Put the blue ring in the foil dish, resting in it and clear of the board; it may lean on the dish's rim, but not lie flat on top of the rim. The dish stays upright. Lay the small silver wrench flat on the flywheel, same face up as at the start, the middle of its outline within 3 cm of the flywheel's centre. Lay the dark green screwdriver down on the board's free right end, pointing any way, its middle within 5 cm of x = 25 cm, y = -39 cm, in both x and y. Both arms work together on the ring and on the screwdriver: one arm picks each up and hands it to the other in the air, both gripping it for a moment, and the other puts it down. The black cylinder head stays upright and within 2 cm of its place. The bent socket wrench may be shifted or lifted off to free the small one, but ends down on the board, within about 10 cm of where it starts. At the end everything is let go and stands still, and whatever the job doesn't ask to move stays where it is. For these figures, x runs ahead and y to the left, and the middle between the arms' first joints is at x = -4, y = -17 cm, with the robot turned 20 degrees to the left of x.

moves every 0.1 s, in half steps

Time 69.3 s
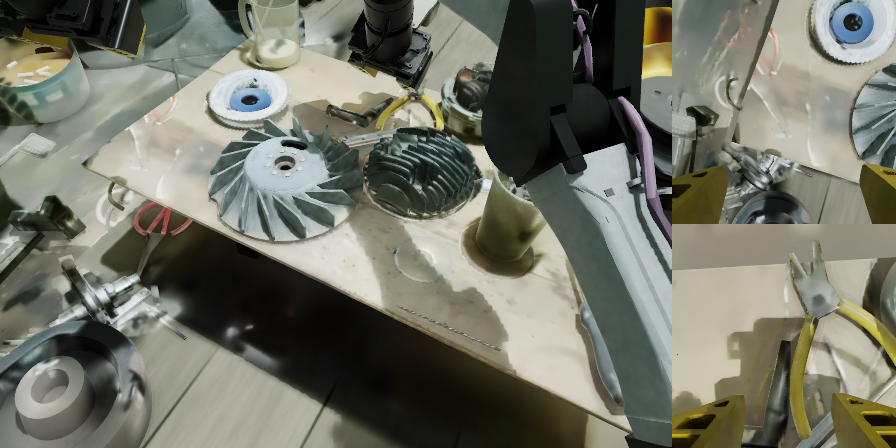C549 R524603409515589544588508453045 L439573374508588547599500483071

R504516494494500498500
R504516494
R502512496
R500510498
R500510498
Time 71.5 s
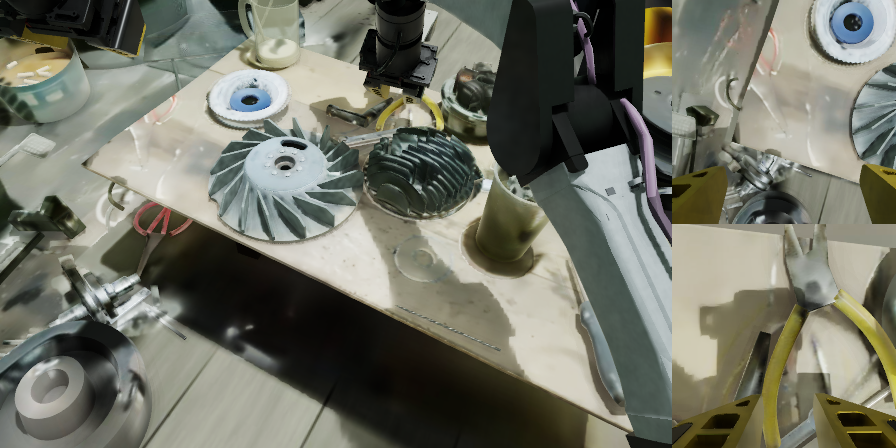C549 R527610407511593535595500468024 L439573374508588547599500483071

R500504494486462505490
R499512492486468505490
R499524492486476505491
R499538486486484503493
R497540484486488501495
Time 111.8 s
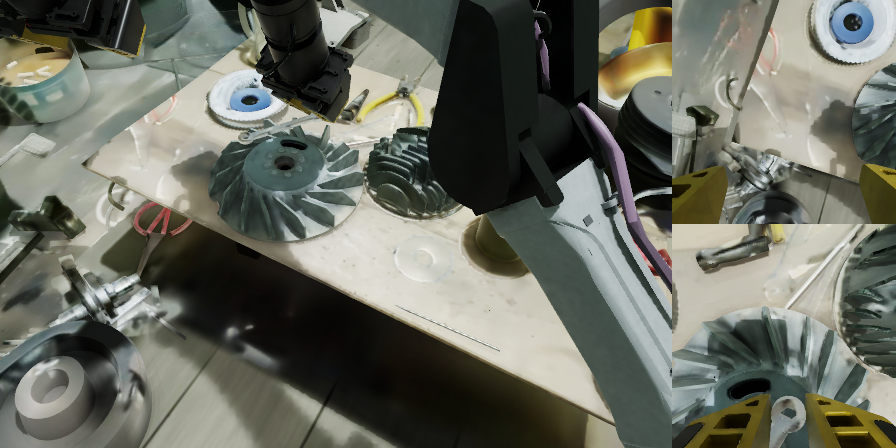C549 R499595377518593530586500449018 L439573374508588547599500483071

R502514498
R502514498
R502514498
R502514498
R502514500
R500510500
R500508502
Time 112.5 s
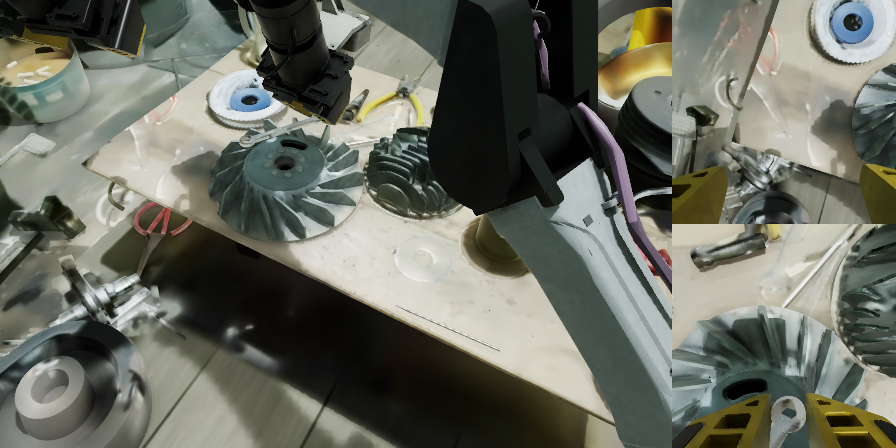C549 R499596376519594530586499449018 L439573374508588547599500483071

R498508502
R498522502
R498538502
R500550504
R495544508
R489526515508500507500
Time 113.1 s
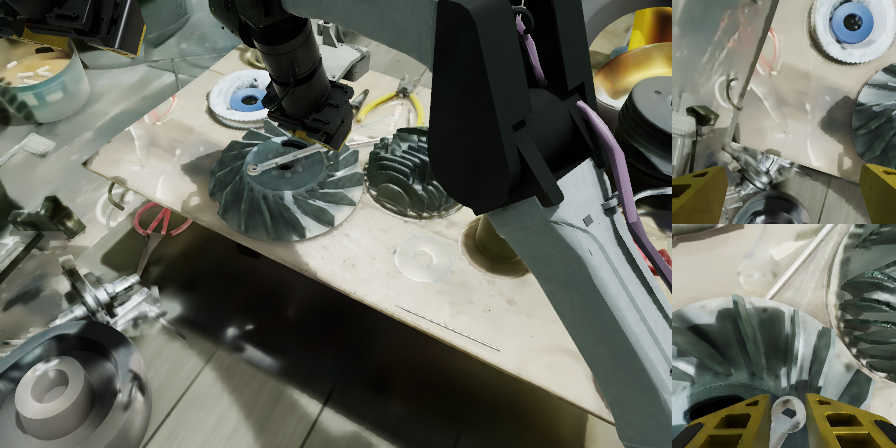C549 R501606375523594525586493449018 L439573374508588547599500483071

R487518515510498507500
R489506515510498507500
R491504511508498507500
R491504511506500504500
R491504509504498504500
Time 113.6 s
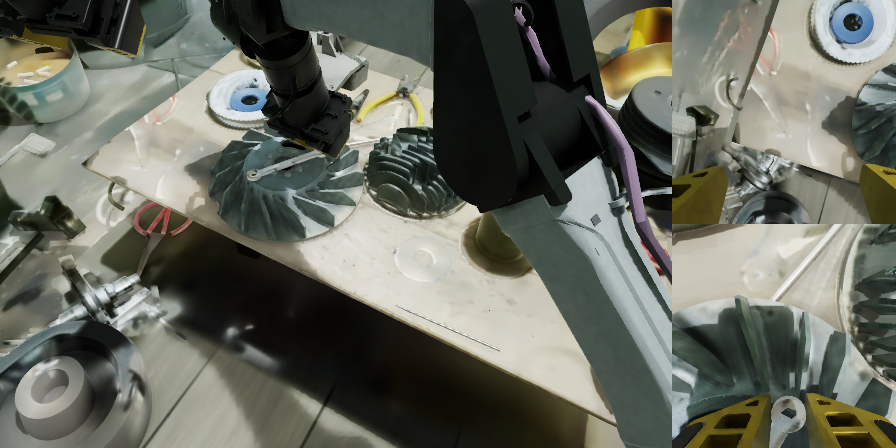C549 R500608376521594528586496449018 L439573374508588547599500483071

R491502507
R496504506
R498504502
R498504502
R498504500
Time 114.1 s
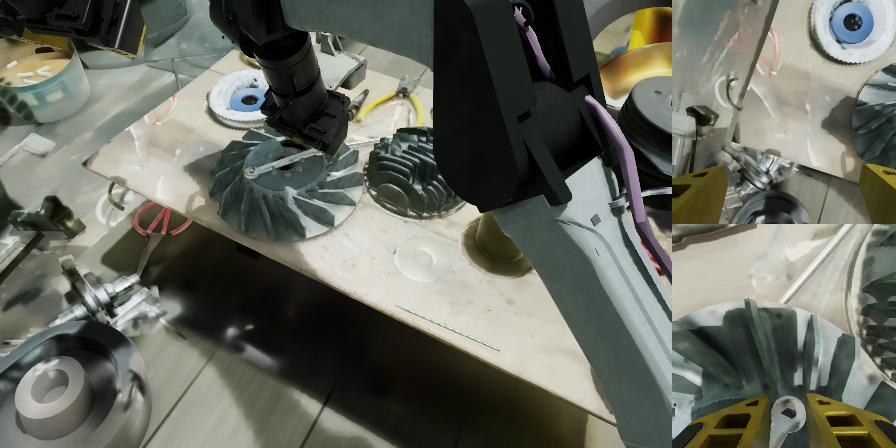C549 R499608376520594529586497449018 L439573374508588547599500483071

hold
hold
hold
hold
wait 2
R498502500500500502514
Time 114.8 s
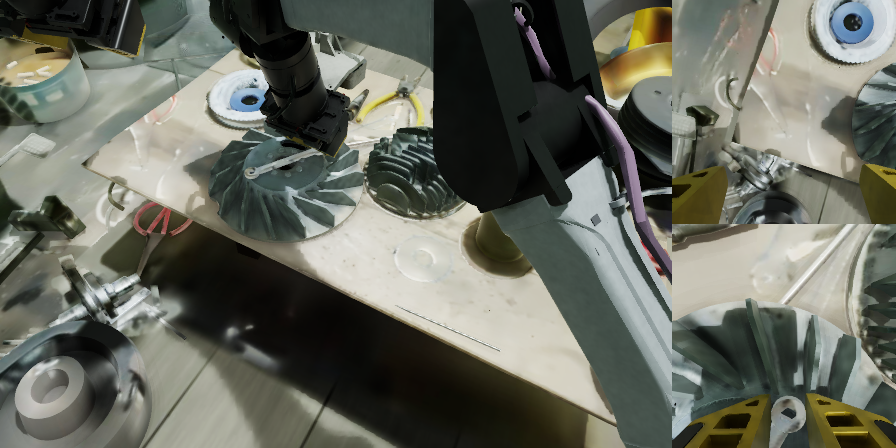C549 R499608377520593529586497449020 L439573374508588547599500483071

R498502500500500502514
R498502500500500502509
R496502500
R498502498
hold
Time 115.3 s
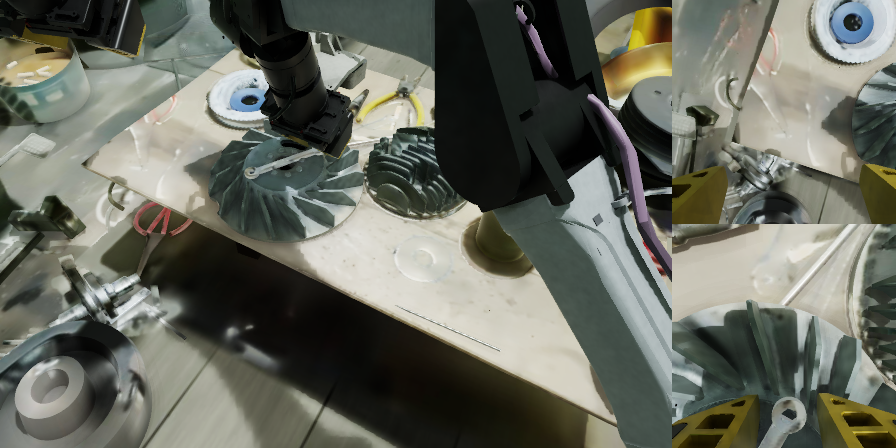C549 R499608377520593530586498449030 L439573374508588547599500483071

R496486500502500504500
R496468500504500506500
R496452502505500508500
R496436504509500509500
R498416504513500509500
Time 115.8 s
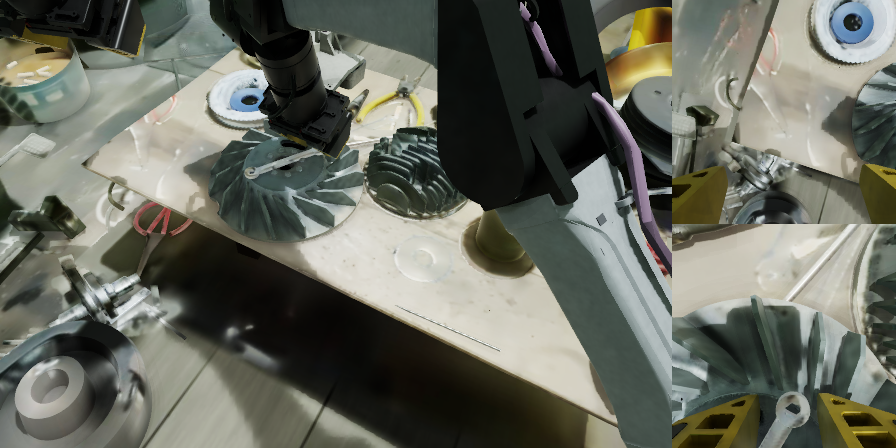C549 R499607377518594530586500449030 L439573374508588547599500483071

R500400506517500511500
R516384497516490507500
R533378488514480503500
R558368476510466497500
R576362471511454493500
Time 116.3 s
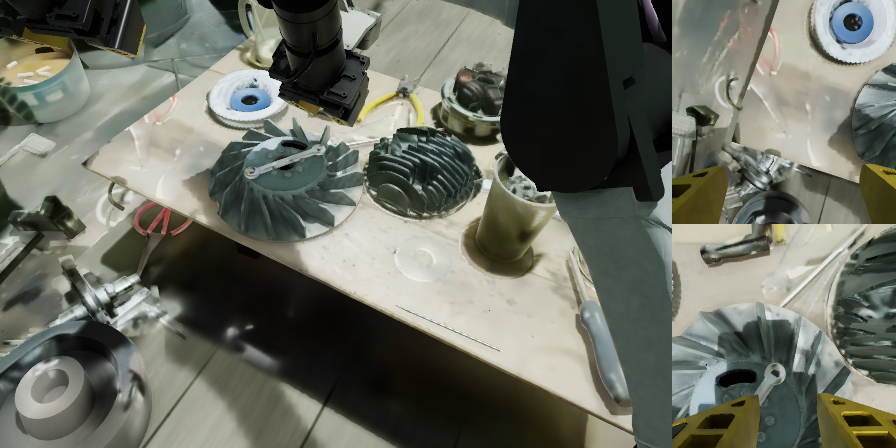C549 R503591373512593536591504459030 L439573374508588547599500483071

R582364470511450491500
R578368469511446489500
R560390476509452489500
R548414477505458488500
R531448482503470490500
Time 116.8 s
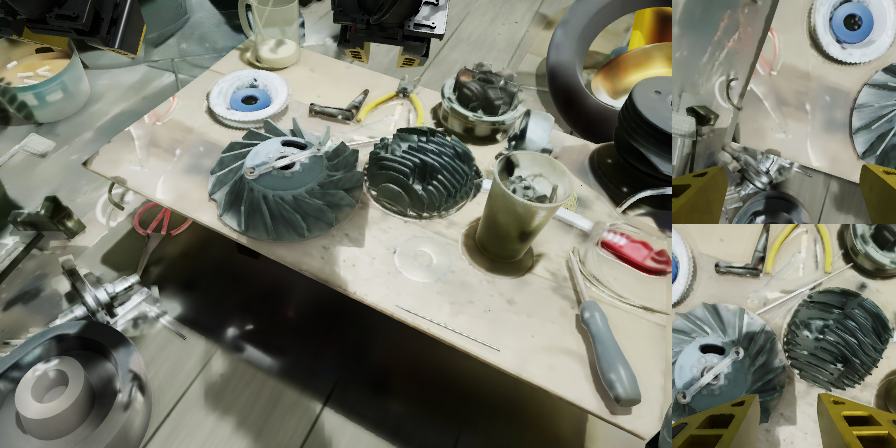C549 R516571369505590543599501485030 L439573374508588547599500483071

R521474485499482492500
R511482489500490496500
R506480494
R508480495
R508478497
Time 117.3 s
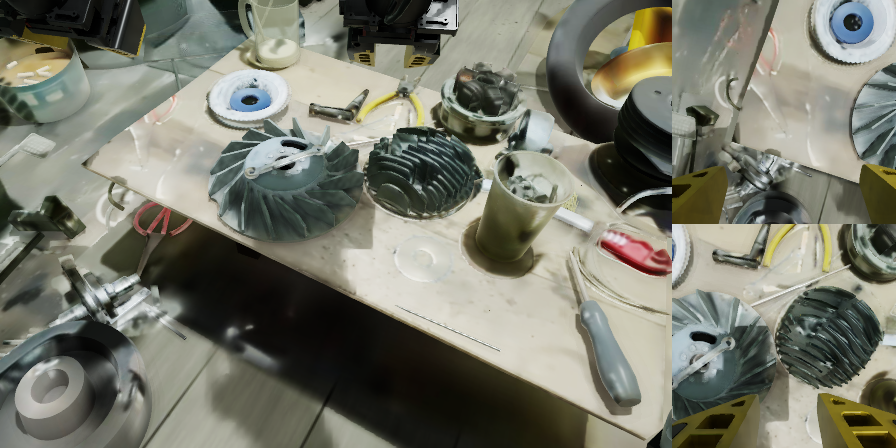C549 R517571368505591541600498492030 L439573374508588547599500483071

R506478496
R506480498
R504488498
R502494502
hold
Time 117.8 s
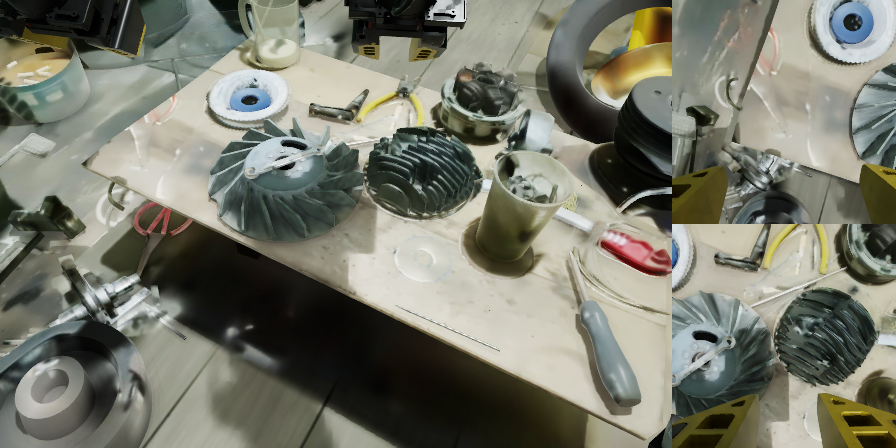C549 R518568367504590542600499492030 L439573374508588547599500483071

R500498504
R500498504
R500496504
R500496504
R500498504
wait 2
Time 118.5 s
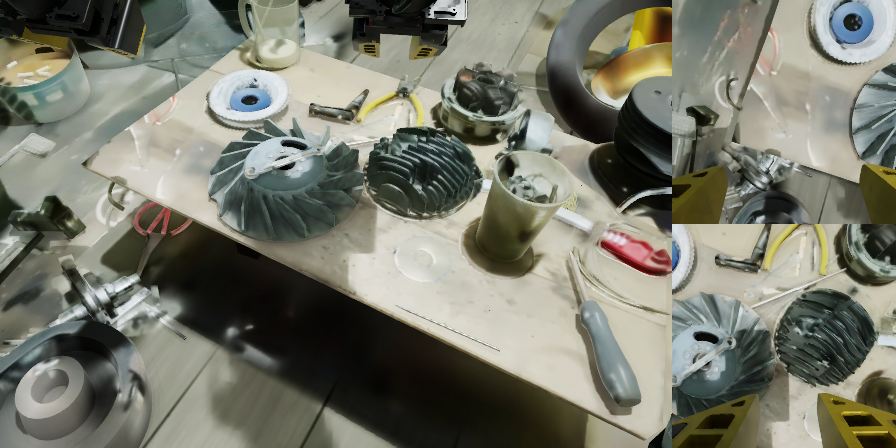C549 R518568367504590543600499492030 L439573374508588547599500483071

hold
hold
hold
hold
hold
